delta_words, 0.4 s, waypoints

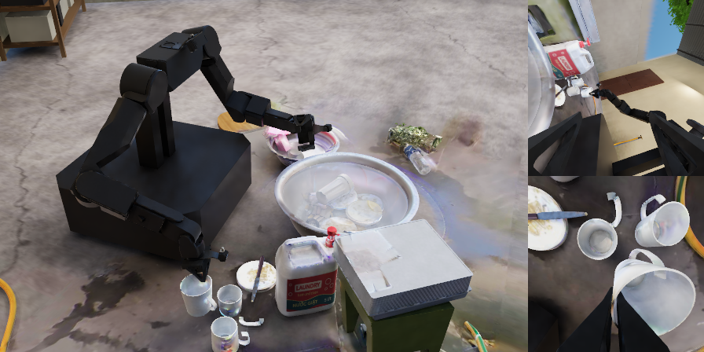R -194 1177 1146, 19 97 -13, -23 -9 -97, 5. L 145 977 1689, -21 -18 -96, -17 -96 21, 98. Camera 1331, 0 56 83, 100 0 0

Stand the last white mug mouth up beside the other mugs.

R left 6 down 43 near 9 cw 1 close 5 L right 0 tipaway 1 open 1
